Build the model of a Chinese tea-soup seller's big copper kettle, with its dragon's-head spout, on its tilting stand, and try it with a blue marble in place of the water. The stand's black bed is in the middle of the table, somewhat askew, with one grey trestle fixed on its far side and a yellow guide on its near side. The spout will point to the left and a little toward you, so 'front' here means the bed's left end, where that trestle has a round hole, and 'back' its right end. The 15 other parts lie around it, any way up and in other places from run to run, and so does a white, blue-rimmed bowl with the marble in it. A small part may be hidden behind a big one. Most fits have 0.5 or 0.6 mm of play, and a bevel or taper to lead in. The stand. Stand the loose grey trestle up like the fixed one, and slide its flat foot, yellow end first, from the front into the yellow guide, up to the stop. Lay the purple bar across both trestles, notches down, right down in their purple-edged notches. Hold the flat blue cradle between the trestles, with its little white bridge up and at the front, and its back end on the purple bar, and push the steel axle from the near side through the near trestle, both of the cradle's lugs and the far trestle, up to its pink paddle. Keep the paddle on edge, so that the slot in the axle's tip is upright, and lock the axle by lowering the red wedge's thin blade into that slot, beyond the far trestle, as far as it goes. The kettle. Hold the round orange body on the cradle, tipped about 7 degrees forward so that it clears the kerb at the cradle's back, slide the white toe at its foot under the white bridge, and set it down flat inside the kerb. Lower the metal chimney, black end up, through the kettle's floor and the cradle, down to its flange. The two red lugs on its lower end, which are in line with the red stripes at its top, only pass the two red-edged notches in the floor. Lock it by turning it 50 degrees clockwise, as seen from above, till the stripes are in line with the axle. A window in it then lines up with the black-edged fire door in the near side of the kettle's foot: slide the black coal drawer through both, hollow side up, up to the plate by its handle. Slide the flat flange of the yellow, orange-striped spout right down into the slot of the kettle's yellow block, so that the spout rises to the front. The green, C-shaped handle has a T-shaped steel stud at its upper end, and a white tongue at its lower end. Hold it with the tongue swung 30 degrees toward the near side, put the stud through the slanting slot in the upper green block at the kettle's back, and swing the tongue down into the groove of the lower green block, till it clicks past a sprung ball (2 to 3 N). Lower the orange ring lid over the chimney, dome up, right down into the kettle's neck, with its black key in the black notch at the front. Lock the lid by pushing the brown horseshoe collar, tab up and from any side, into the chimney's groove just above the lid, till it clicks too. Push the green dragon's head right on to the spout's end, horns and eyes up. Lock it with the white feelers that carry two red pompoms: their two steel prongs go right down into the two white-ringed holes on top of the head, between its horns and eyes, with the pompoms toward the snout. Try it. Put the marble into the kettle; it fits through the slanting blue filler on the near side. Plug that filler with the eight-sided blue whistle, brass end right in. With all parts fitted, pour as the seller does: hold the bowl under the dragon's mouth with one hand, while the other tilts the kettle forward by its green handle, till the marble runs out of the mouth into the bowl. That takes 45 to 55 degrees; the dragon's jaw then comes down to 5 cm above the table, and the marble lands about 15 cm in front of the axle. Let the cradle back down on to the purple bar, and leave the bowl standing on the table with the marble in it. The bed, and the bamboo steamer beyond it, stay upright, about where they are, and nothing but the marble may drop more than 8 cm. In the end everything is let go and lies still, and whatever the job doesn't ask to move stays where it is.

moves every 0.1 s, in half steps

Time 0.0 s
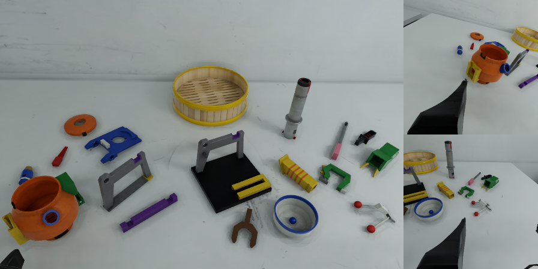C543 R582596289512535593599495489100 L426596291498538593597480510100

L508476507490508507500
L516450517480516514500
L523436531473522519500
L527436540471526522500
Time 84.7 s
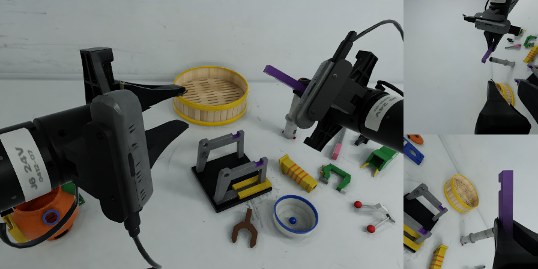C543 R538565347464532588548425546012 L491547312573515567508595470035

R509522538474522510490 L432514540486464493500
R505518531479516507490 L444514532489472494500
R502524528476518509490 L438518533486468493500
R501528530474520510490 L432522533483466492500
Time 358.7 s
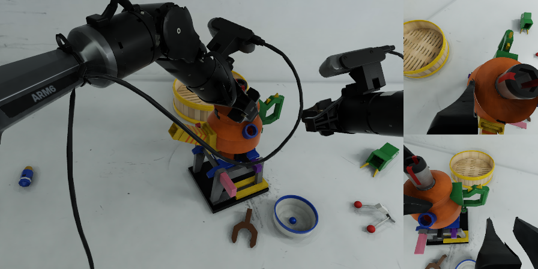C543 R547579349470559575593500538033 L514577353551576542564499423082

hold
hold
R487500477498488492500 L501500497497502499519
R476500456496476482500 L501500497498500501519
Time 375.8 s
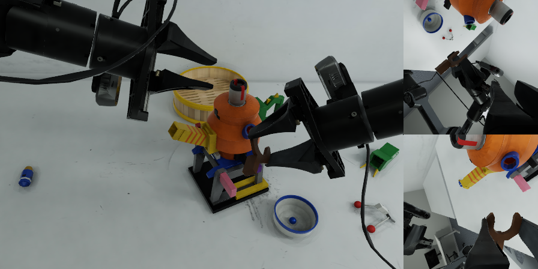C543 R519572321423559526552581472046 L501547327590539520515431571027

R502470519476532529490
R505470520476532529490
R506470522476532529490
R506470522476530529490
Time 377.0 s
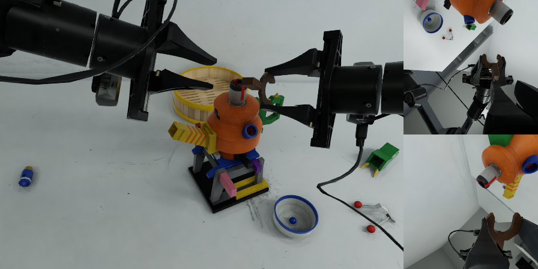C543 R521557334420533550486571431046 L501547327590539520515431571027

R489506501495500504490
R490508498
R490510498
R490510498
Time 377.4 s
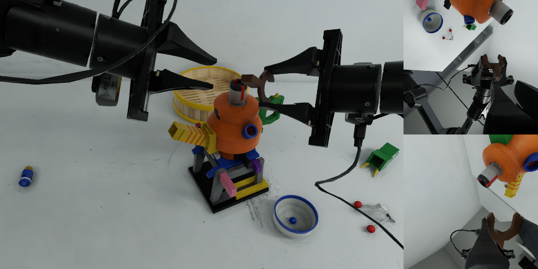C543 R520557334420533550485570431046 L501547327590539520515431571027

R493510499
R495508498
R497504499
hold
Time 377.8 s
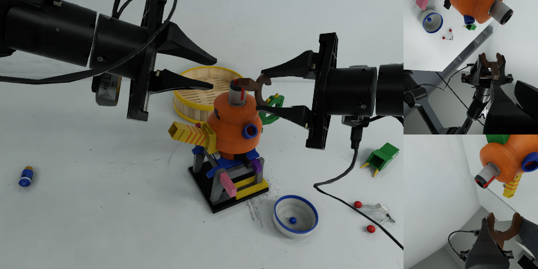C543 R520558334419533549486570430046 L501547327590539520515431571027

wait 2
L520508506
L535514510
L543518513
L531512510
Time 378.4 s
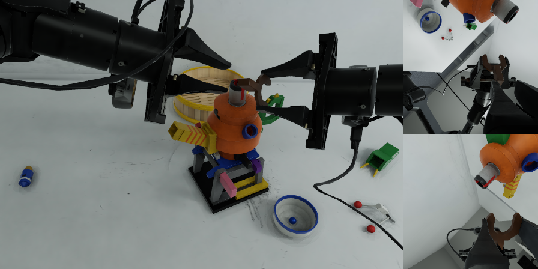C543 R520558334419533549486570430046 L505549328590540520515431570027

L526508508
L523508507
L520508506
L519508507
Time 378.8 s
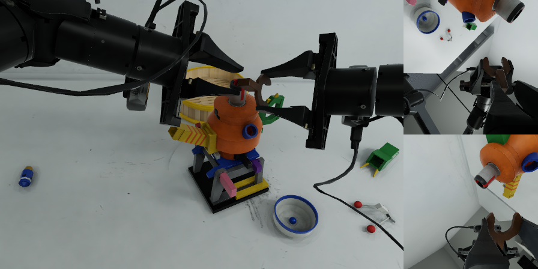C543 R520558334419533549486570430046 L510551329590540520515431570027

L518506505
L512502503
L512502503
L512504503
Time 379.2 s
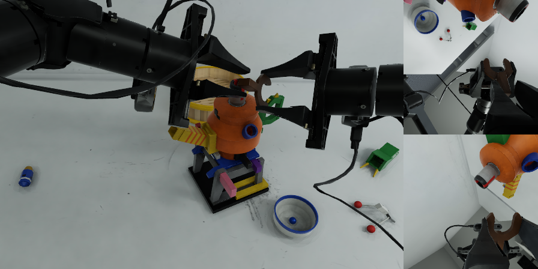C543 R520558334419533549486570430046 L512552330590540520516430570027

L512504503
L508502503
L503500503
hold
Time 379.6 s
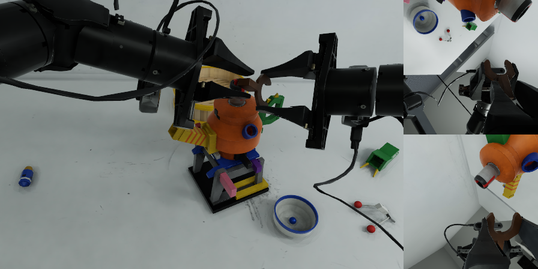C543 R520558334419533549486570430046 L513553330589540520516430570027

hold
hold
L500498500500500500474
L500498500500500500474
L500500500500500500489
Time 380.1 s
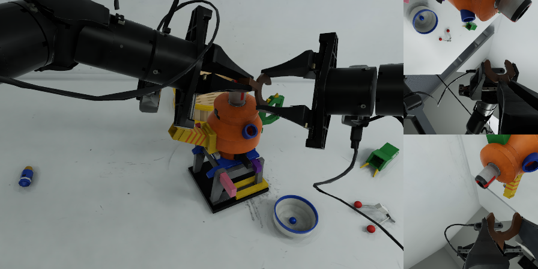C543 R520558334420533549486570430046 L513553330590540520515431570009

L500500500500500500492
L500500500500500500492
L500500500500500500492
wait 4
R500500500500498500521
R500500500500498500521
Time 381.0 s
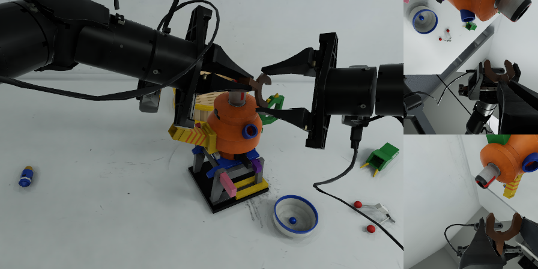C543 R520558334420533549486570430052 L513552330590540520515431570009

R500500500500500500513
hold
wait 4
R512496492
R525492487
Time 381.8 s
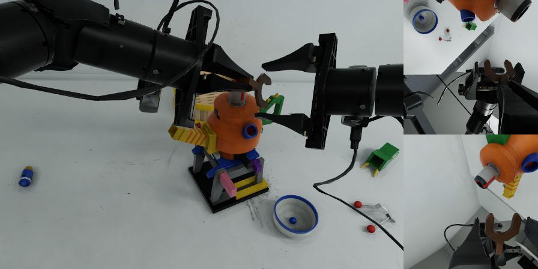C543 R520558334419533549486570430065 L513552330590540520515431570009

R532488479
R539484474
R540482471 L478496501515504504492
R540484471 L458494504530508508492
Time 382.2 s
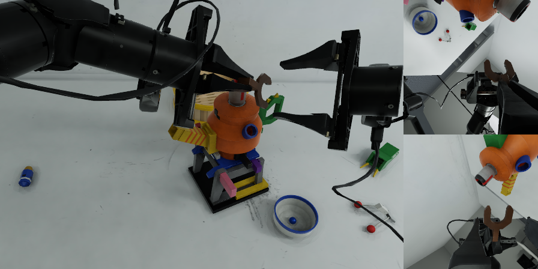C543 R526555331419533549486570430065 L512552330589540521516428567009

R528490479 L452496505540514510492
R516496486 L452500502543516513492
R507500492 L463504497544518515492
R506500493 L468508497542518516492
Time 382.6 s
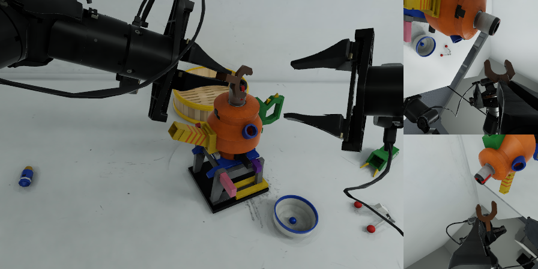C543 R528555330419533549486570430065 L506552333588540524526415547009

R504498494 L472510497542518516492
R504498494 L475512498542518516492
R503500497 L476514500543518518492
L477514502545518517492
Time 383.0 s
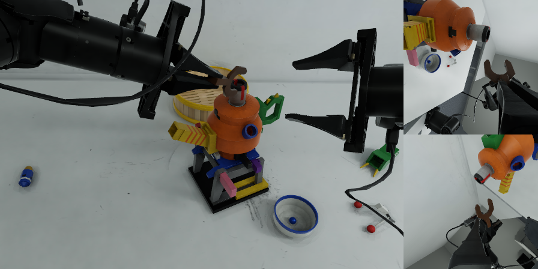C543 R528554329419533549486570430065 L503553334588541525535410526009

L477516502545518517492
L477516502543518518492
L481516502543516518492
L482514504543516518492
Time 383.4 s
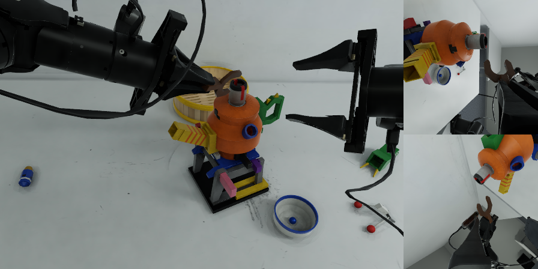C543 R529555329419533549486570430065 L501555335587542526544410500009

L483516506543516518492
L482516508543516518492
L482516508543516518492
L483518510543516518492
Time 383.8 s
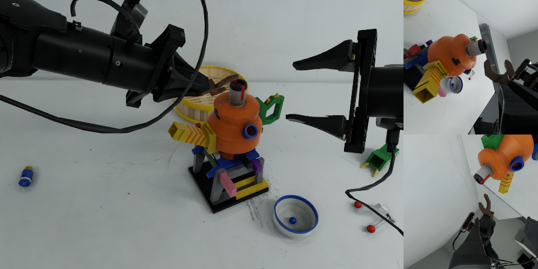C543 R529555329419533549486570430065 L499557336586544528551419471009

L483520512541516518492
L485520511541516518492
L486522513541516518492
L486528513540516519492
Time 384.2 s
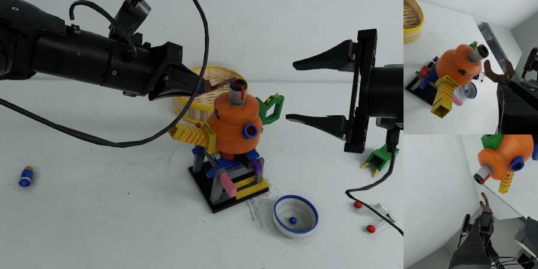C543 R529555329419533549486570430065 L498558337584544530553432450009

L487528515540516519492
L489528514540516519492
L491528513540516519492
L492528512538516520492
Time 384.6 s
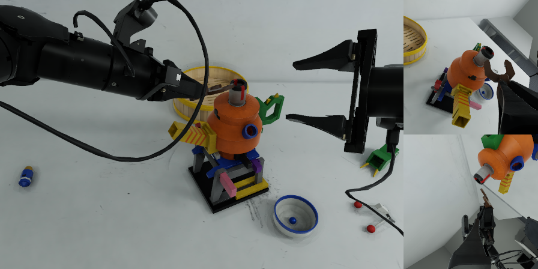C543 R529555329419533549486570430065 L497561340583546532553455428009

L492530512538516520492
L493530514538518520492
L495532513538518520492
L497530512532516518492
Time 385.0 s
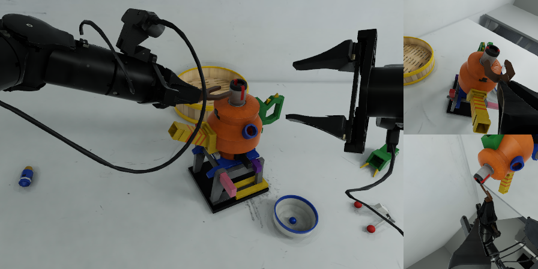C543 R529555329419533549486570430065 L496565342581547534549478415009

L495524509524510513492
L499522507518508511492
L502524505516508510492
L504524505516510510492
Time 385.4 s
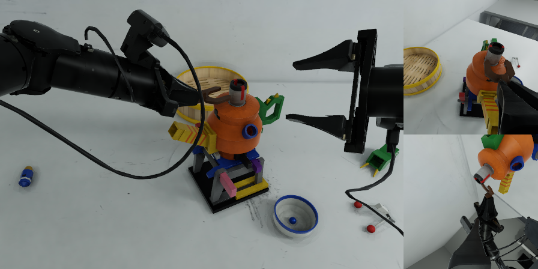C543 R529555329419533549486570430065 L496567344580548536545493411009

L504526505516510510492
L503520503510506508492
L502514499504504505492
L501512497
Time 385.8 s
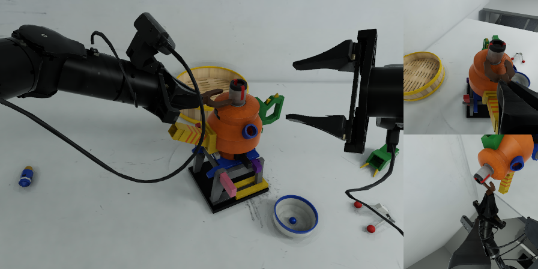C543 R529555329419533549486570430065 L497569345579549536542500409009

L498510496
L498508496
L498508496
L498508496
L498506496
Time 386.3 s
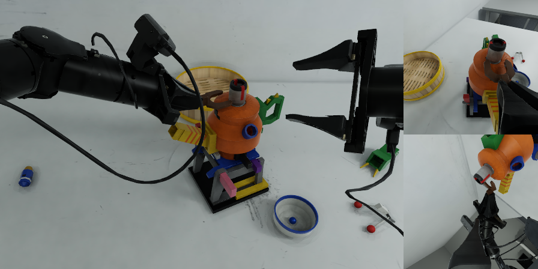C543 R529555329419533549486570430065 L497569345579549536541500409009

L499506498
hold
hold
hold
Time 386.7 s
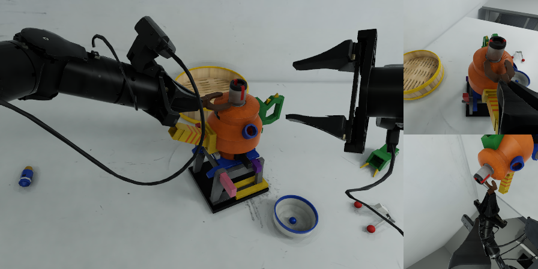C543 R529555329419533549486570430065 L497570345579550536541500409009

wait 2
L503502503
L509504505502498499492
L511506504
L515506504
L515508504501498497492
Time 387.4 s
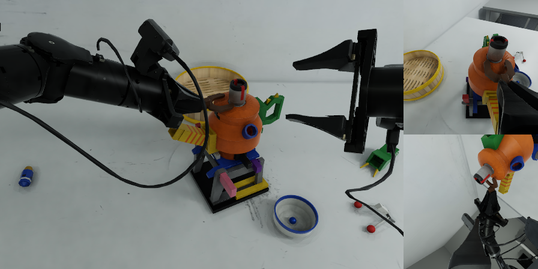C543 R529555329419533549486570430065 L498571345579549536542500409009

L515506504
L511502504
L507500501
L504498500
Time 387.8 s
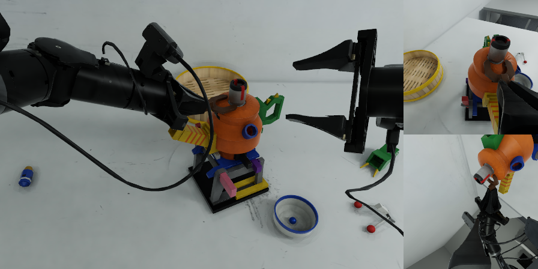C543 R529555329419533549486570430065 L499572346579549537543499410009

L503498501
L504498500
L504498498
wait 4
L501500502
L502504504
L507504506
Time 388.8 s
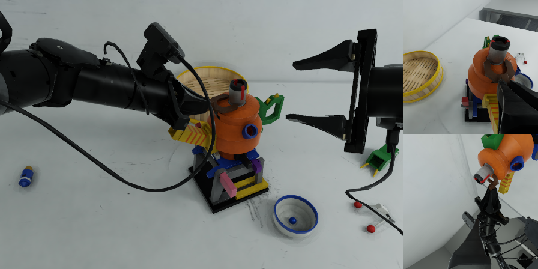C543 R529555329419533549486570430065 L500572346579548537543500410009

L510502507
L512500508
L516500510
L512500508
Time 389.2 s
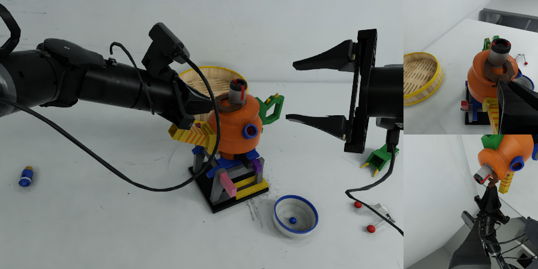C543 R529555329419533549486570430065 L502572347579548537542500409009

L507500506
L502502504
L502500504
L502500504
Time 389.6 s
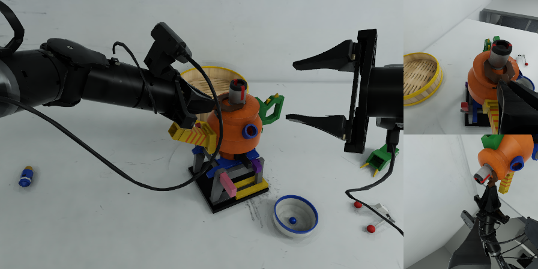C543 R529555329419533549486570430065 L502572347579548537543500410009

hold
hold
hold
hold
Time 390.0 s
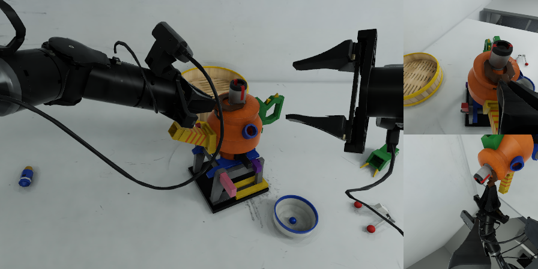C543 R529555329419533549486570430065 L503572347579548537543500410009

L503500503
L510500507
L511500506
L511500506
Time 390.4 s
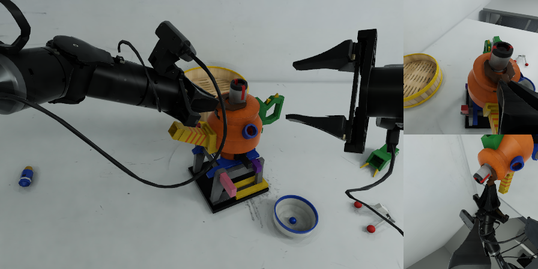C543 R529555329419533549486570430065 L504572348579548537542500409009

L510500507
L510500507
L510500507
L510500507
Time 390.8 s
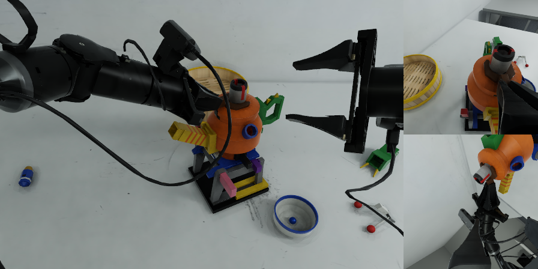C543 R529555329419533549486570430065 L505572349580548536542499409009

L507500506
L503500503
hold
hold
R512510512495498485500 L501500502502498499526
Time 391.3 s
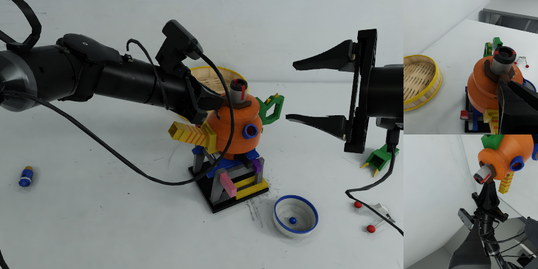C543 R529555329419533549486570430065 L506572349580548537542499409009

R523522527491496471500 L501500502502500499526
R535534539490494458500 L500502500502500499518
R544546544488496455500
R553554544488498455487 L489494494
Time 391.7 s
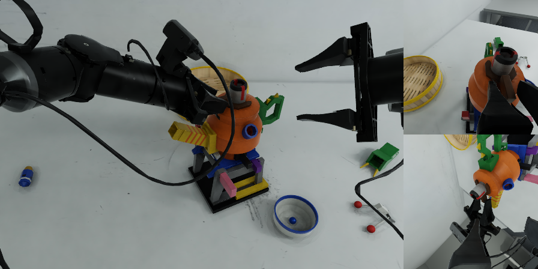C543 R534559334427552544504568426062 L506572349579548537542500409034

R558556546488498455487 L475488489
R565558545490498454493 L459476482
R566558543490500454500 L445462475
R549542530492500468500 L456468476
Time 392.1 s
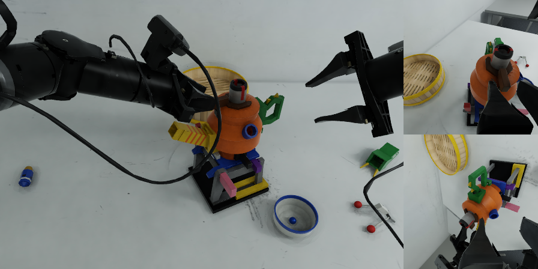C543 R544568340442571540521560423053 L500569348579547539544500410034

R551542530493500470500 L477472473489498494500
R556546532492500468500 L491476471477496488500
R550542528494500472500 L497480470477496488500
R555546528493500470500 L505480472474496487500
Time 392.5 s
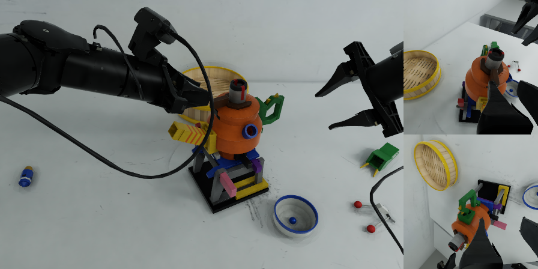C543 R551575344454581536531553421053 L499565345581546537546489412034

R562548529492500468500 L509480472471496485500
R556542527493500470500 L508482474474496486500
R561546527493500470500 L513478474475496485500
R565550527491500467500 L516474473473496484500
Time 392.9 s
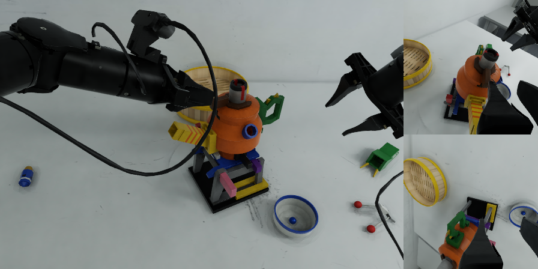C543 R560582347468589532540544420053 L500564342582546534549473417034

R561546527493500470500 L519474474475498485500
R564548526492500468500 L519472474475498483500
R569550526492500468500 L521468473475496483500
R565546523493500470500 L520468476475496485500
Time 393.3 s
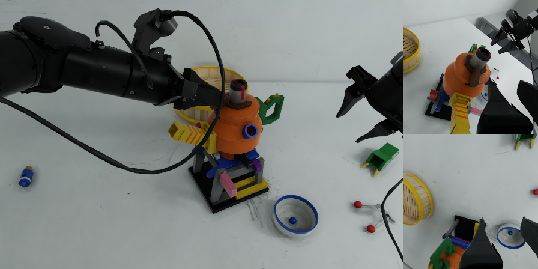C543 R570589350483595527548532418052 L503563339584545530549457424034

R568548524492500468500 L520466476475496483500
R572548527492502468500 L521466475473498484500
R567546527495502469500 L520468476475498485500
R572546527494502468500 L521468475473498484500
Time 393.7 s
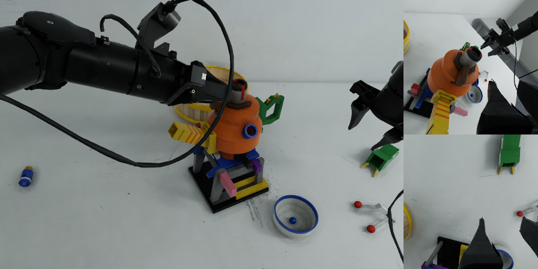C543 R581598352499598521553519417052 L506561337587543526548443434034

R573548530496500467500 L521470473473498484500
R571544531498500468500 L520470476474498486500
R572544533498500468500 L520470476474498486500
R573546535500500467500 L521468473474498486500
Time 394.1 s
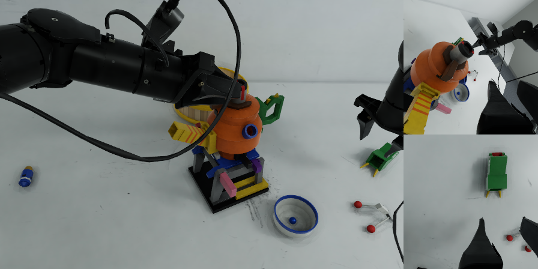C543 R590604355514598517555507417052 L509559334588541523546431444034

R570544534501498469500 L519470474474500486500
R548528529503498479500 L522468472469498485500
R525512521504500489500 L525466469464498484500
R510502517505500496500 L526466466459498483500
